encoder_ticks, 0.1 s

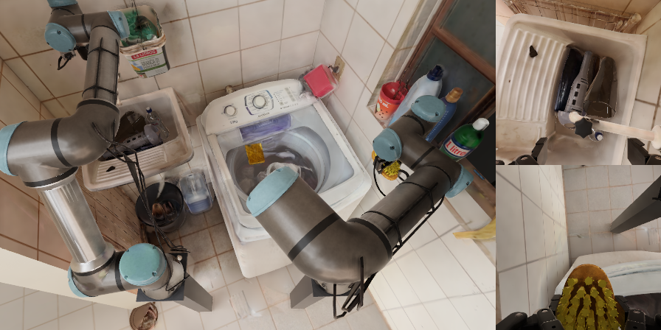R joints 36 -112 127 -108 -91 -68, 300 -497 112, 2 -6 -100, -25 97 -7, 61. L joints 98 -59 54 -85 -90 -293, 679 528 210, 0 0 -100, 86 52 0, 87. Camera -189 -21 962, 52 1 -85, -2 -100 -2
2457,770,3489,821,1007,1273,61,3159,1371,2665,1087,1024,-1288,87

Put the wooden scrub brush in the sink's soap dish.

2632,928,3307,871,1004,1438,21,3159,1371,2665,1087,1024,-1288,87
